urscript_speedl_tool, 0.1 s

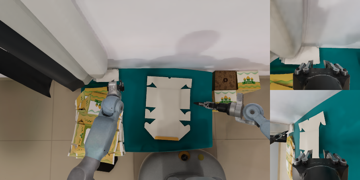R 348 1332 111, -80 57 20, 57 82 -3, 35. L -105 1332 243, 0 83 56, 100 -1 1, 35. Camera 1400, 0 99 14, 100 0 0

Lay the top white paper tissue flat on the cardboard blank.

speedl(in_tool([0.000, 0.000, 0.000, 0.00, 0.00, 0.00]), a=5) # right
rq_move(169) # right
speedl(in_tool([-0.001, 0.008, -0.001, 0.00, 0.00, 0.00]), a=5) # left
rq_move(172) # left
